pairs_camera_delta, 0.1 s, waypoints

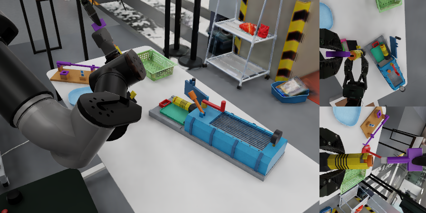R -135 -158 1064, -10 -23 97, 86 -50 -3, 33. L -216 -292 1028, 50 83 25, 15 20 -97, 13. Camera 722, 0 -81 -59

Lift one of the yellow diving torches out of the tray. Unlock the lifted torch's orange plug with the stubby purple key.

R: position x=+0 y=+0 z=+0 rotation rx=+0.1 ry=-0.1 rz=+0.1 grip=-33 | L: position x=-4 y=-5 z=-1 rotation rx=-0.1 ry=+0.1 rz=-0.1 grip=-13
